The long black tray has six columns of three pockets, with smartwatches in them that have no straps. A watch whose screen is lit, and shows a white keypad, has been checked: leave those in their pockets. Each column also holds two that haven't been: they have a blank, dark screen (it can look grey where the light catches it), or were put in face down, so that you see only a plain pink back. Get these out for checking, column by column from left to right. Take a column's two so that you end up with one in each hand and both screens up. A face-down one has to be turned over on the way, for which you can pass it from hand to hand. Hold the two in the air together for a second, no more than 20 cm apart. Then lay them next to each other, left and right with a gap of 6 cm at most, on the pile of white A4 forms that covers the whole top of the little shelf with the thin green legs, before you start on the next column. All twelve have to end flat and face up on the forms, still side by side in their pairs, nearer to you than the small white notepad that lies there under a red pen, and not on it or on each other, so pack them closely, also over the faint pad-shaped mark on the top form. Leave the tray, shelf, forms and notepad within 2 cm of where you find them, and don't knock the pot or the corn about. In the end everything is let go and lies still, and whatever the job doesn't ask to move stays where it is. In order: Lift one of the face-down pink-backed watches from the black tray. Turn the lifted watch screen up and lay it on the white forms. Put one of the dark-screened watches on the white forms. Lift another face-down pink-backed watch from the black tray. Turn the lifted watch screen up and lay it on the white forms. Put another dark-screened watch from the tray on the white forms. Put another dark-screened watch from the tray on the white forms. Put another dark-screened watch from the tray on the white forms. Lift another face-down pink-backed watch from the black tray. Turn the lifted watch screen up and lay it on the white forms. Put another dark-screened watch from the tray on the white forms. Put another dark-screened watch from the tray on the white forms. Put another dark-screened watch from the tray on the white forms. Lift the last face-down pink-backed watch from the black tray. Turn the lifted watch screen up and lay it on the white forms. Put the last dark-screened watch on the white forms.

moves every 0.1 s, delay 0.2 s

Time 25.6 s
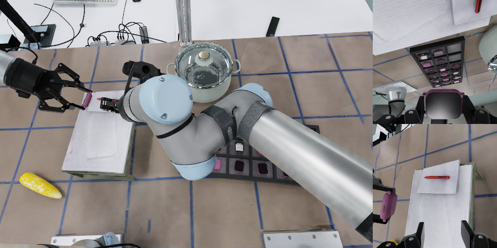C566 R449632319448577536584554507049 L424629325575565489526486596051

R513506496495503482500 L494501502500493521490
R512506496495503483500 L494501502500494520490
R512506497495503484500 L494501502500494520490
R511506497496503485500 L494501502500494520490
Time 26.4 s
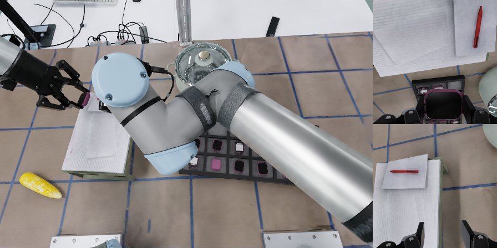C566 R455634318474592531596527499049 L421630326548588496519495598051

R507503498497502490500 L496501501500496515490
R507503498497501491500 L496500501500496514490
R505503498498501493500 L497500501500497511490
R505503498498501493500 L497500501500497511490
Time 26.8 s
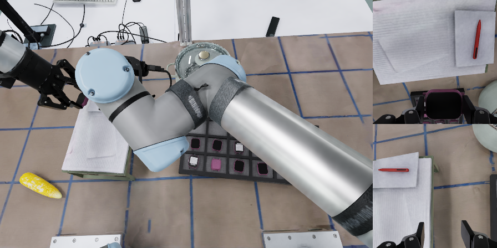C566 R457635317483594529598519497049 L420630326537593497516496599051

R504503498498501494500 L497500501500497511490
R504503498498501494500 L497500501500497512490
R504503498498501494500 L497500501501496513490
R504502498498501494500 L497500501501496512490
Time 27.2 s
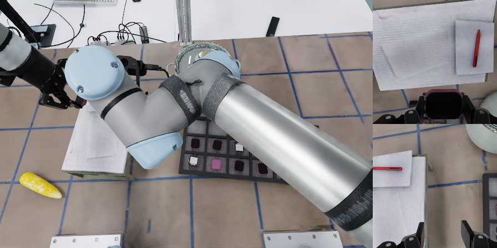C566 R458636317488595528599513495049 L419631326528596498514498599051

R505502498498501494500 L496500501501496513490
R505502498498501494500 L496501501500496513490
R505502498499501494500 L496501501500496513490
R504503499499501494500 L496500501500497512490
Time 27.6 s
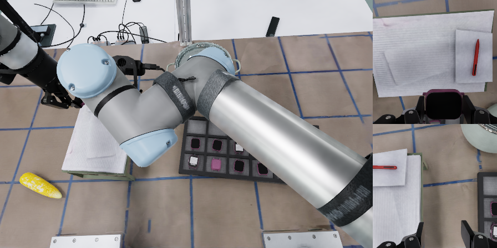C566 R459636317493596526599509494049 L418631327517598499510499599051

R504503499499501494500 L497500501500497512490
R504503499498501494500 L497500501500497511490
R504502498498501494500 L497500501500497509490
R503502498499500496500 L498500501500498507490
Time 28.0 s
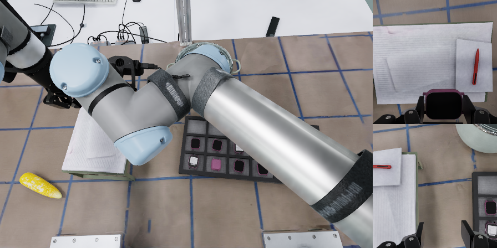C566 R460637317498597526600504493049 L417631327507600500508500600051

R502501499499500497500 L499500501500499504490
hold
hold
hold
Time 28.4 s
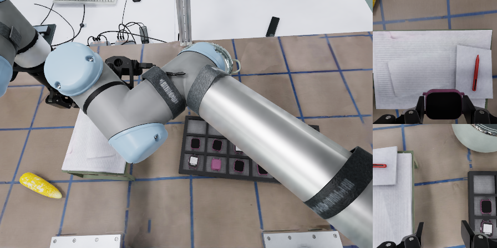C566 R461637317501597525600501493049 L416631327501600500506500600051

hold
hold
hold
hold
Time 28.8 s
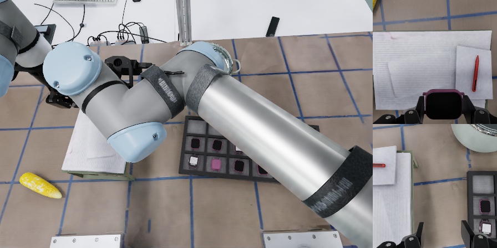C566 R461637317502597524600500493049 L416631327500600500506500600051

R502505501
R509519506
R520541511
R533565516
R548586517
R561602514
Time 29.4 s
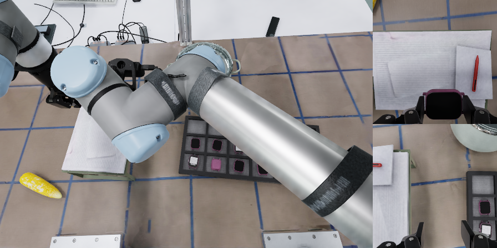C566 R463641318502597524600499493049 L416631327500600500506500600051

R573610508
R559586503
R564584495
R565579488
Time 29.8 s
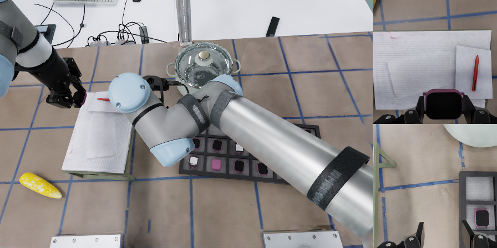C566 R476664322502597524600499493049 L416631327500600500506500600051

R566576483
R562567480
R549551481
R533533486
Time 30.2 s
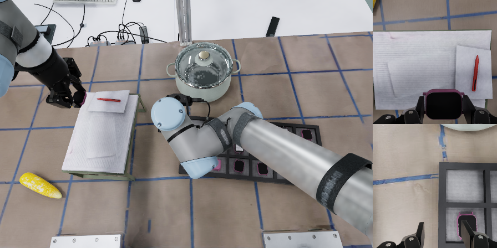C566 R491684320502597524600499493049 L416631327500600500506500600051

R520519491
R511509495
R505504498
R503501499
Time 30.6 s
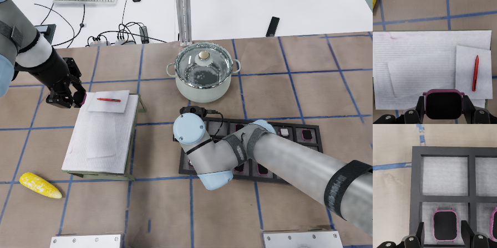C566 R500694316502597524600499493049 L416631327500600500506500600051

hold
hold
hold
hold
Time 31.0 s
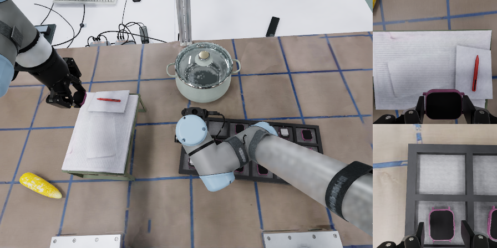C566 R501695316502597524600499493049 L416631327500600500506500600051

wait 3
R499504500
R499508500
R499513500
R499518500
R499519499
R499519499
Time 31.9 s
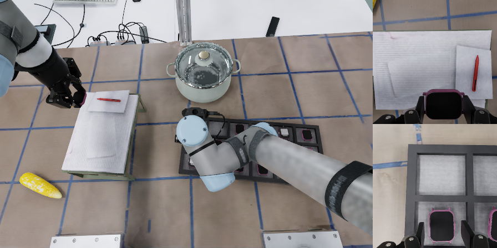C566 R501696316502597525600500493049 L416631327500600500506500600051

R500515499
R500511499
R500508499
R500505499
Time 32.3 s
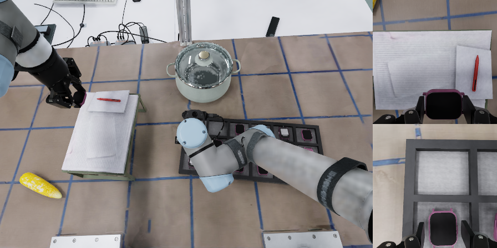C566 R501700316502597525600500493049 L416631327500600500506500600051

R500504499500501500470
R500502499500501500470
R500501500500501500470
hold
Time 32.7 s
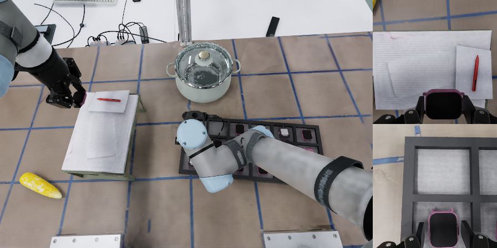C566 R501701316502597524600500493049 L416631327500600500506500600051

R500499500500500500481
R500499500500500500481
R500491500500500500481
R500483500
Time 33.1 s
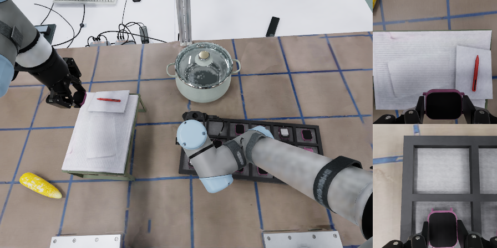C566 R501701316502597524600500492038 L416631327500600500506500600051

R498473501
R495464503
R481450506
R469439510
R454432514
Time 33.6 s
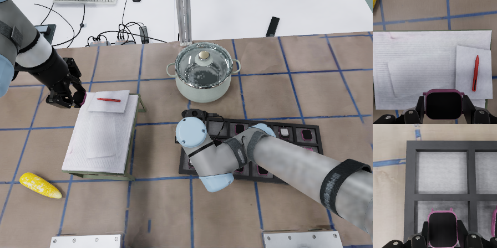C566 R501696316502597524600500492038 L416631327500600500506500600051

R444429516
R454445513
R448447514
R444449515
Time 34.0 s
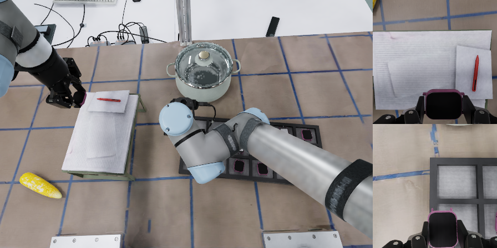C566 R491682319502597524600500492038 L416631327500600500506500600051

R436448518
R429445520
R444457516
R445460515
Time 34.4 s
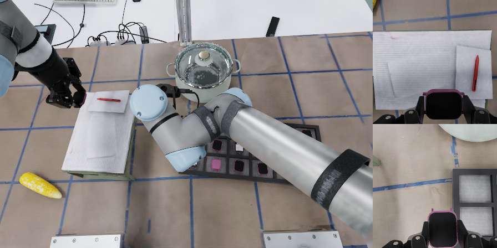C566 R478669322502597524600500492038 L416631327500600500506500600051

R446463515
R451467514
R455470512
R468479509
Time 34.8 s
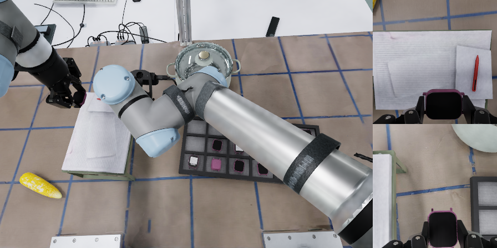C566 R464659326502597524600500492038 L416631327500600500506500600051

R479486505
R488492503
R494496502
R497498501
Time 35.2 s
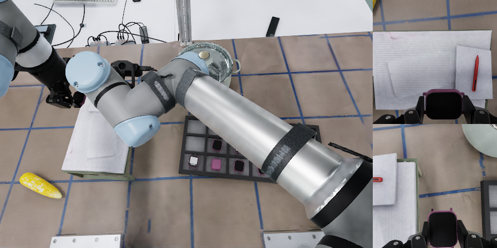C566 R455653329502597524600500492038 L416631327500600500506500600051

hold
hold
hold
hold
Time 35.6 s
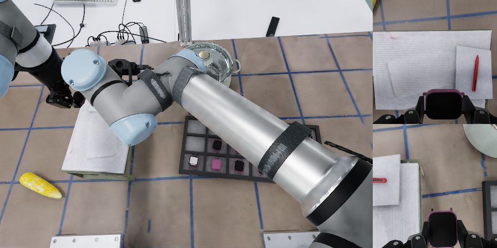C566 R454653329502597524600500492038 L416631327500600500506500600051

hold
hold
hold
hold
hold
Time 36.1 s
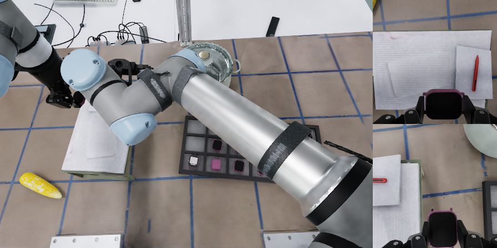C566 R454653329502597524600500492038 L416631327500600500506500600051

hold
hold
hold
hold
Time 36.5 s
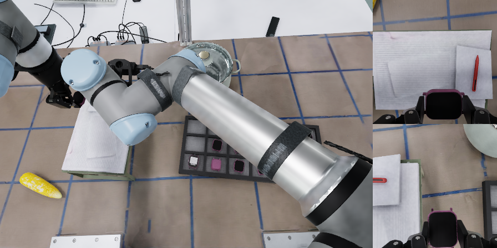C566 R454653329502597524600500492038 L416631327500600500506500600051

hold
hold
L494511502
L478537506
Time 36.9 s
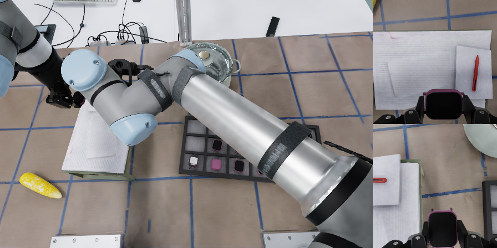C566 R454653329502597524600500492038 L416631327500600500506500600051

L458570508
L441599506
L435611500
L449588497
L460571494
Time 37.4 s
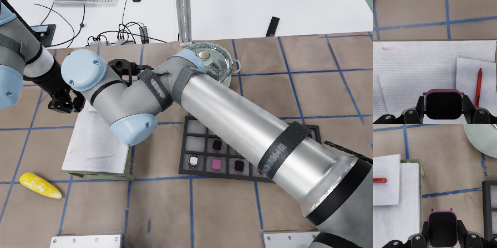C566 R454653329502597524600500492038 L408644329500600500506500600051

L475545494
L486527496
L492515497
L496508499
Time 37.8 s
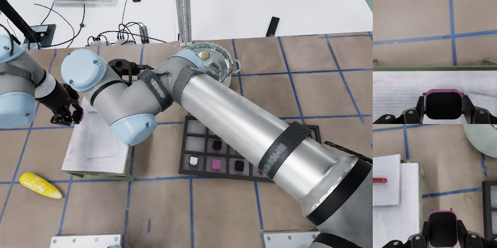C566 R454653329502597524600500492038 L397663328500600500506500600051

L498504499
L499503500
hold
hold
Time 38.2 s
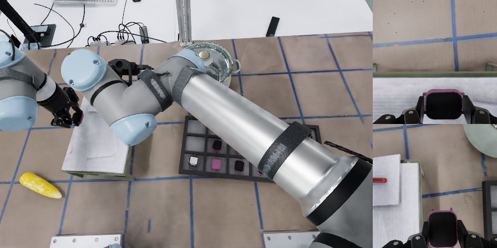C566 R454653329502597524600500492038 L396665328500600500506500600051

hold
hold
hold
hold
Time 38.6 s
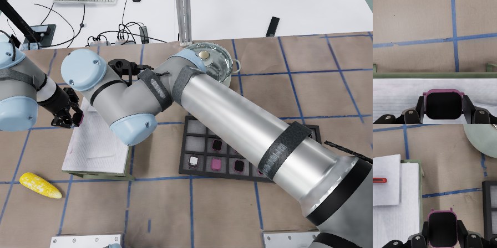C566 R454653329502597524600500492038 L396666328500600500506500600051

L501503500
L500507500
L500509500
L500511500
L500512500
L500512500
L500511500
L500509500
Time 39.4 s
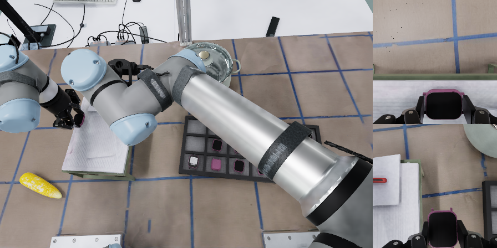C566 R454653329502597524600500492038 L396668328500600500506500600051

L501506500500500500514
L501504500500500500507
L501503500500500500507
L500502500500500500507
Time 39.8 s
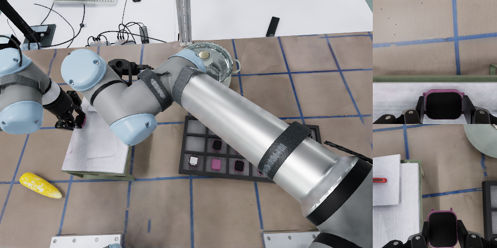C566 R454653329502597524600500492038 L396670328500600500506500600051

hold
hold
L500494500
L500486500
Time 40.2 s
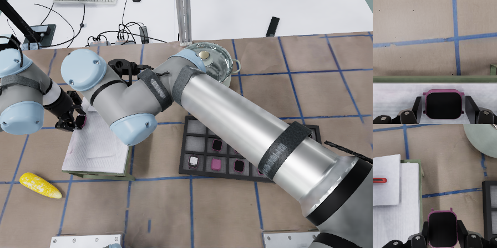C566 R454653329502597524600500492038 L396671328500600500506500600057

L497477498
L494468496
L480457488501500500517
L467449480501500500517
L455444473501500500517
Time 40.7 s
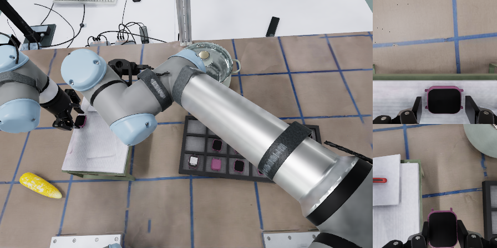C566 R454653329502597524600500492038 L396667327500600499506501600057

L446442467500500500517
L444446465
L444450465
L451458469
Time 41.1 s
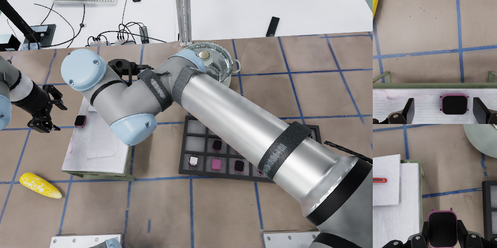C566 R454653329502597524600500492038 L386655321501600500506500600075

L458466474
L471476482
L481484488
L490490493
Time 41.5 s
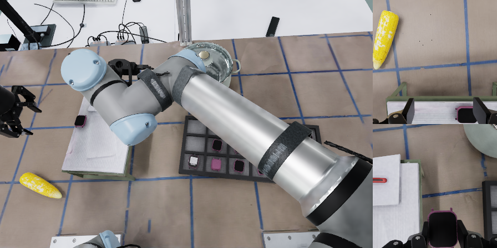C566 R454653329502597524600500492038 L374645314501600499506501600075

L494494496
L497496498
L498497499
L499498500
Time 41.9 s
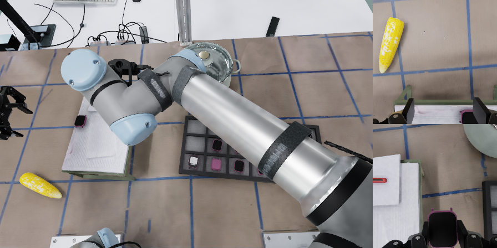C566 R454653329502597524600500492038 L371642312501600499506501600075

hold
hold
hold
hold
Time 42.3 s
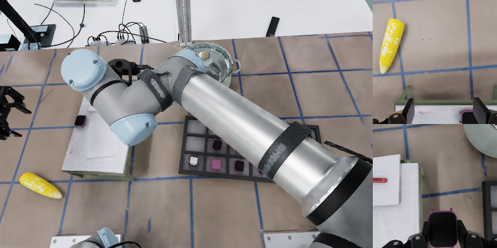C566 R454653329502597524600500492038 L370642312501600499506501600075

R494501501
R477503504
R452507508
R426513508499499500490
R405520507
R393526501
R392531494
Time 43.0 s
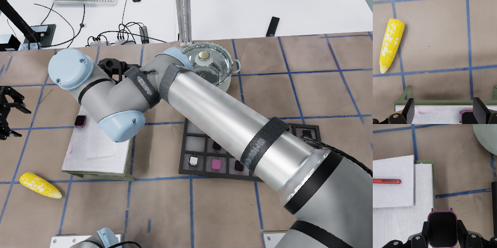C566 R445654331502597524600500492038 L370641312500600499506500600075

R403532489500499500490
R424528487
R450521490
R470514493
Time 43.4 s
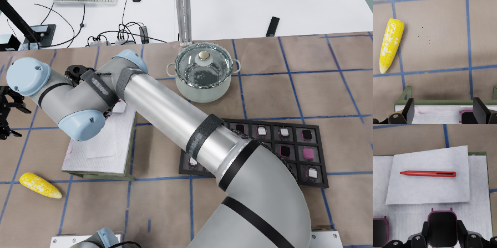C566 R420660330501597524600500493038 L371641312500600500506500600075

R485508496
R493504498
R497503498
R498502499
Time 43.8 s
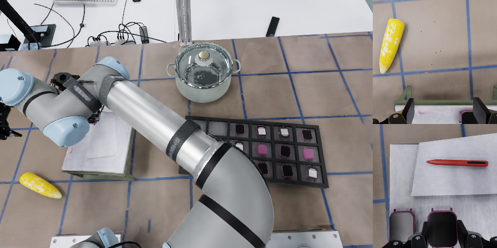C566 R410664328501597524600500493038 L371642312500600499506501600075

R499502499
hold
hold
hold
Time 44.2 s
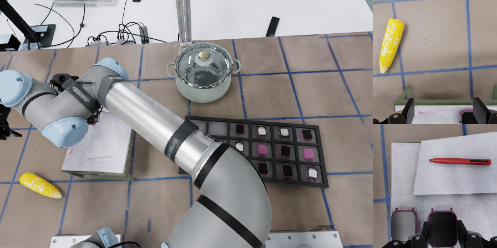C566 R410664328501597524600500493038 L371642312500600499506501600075

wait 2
R500503501
R500507501
R500509501
R500512501
R500512501
R500512501
R500511501
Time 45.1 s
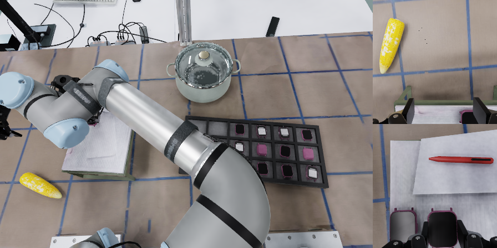C566 R409666328501597524600500493038 L371642312500600499506501600075

R500510501
R500507501500500500514
R501505501500500500505
R501504501500500500505
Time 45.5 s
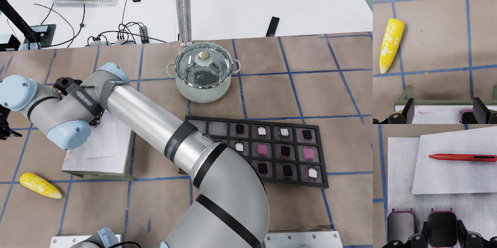C566 R409669328501597524600500493038 L371642312500600499506501600075

R501503501500500500505
R500502501
hold
R500494500
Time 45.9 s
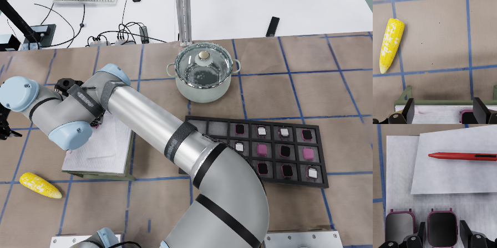C566 R409670328501597524600500493044 L371642312500600499506501600075

R500487500
R504474500
R509463500
R525451501500500500506
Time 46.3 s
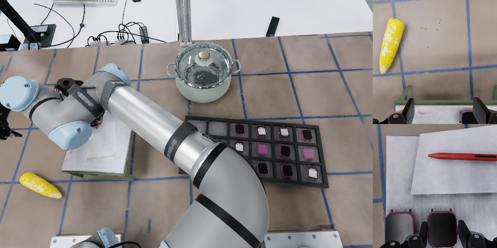C566 R409669328502597524600500493043 L371642312500600499506501600075

R539441501500500500506
R545446501500500500506
R547454501500500500506
R535467500
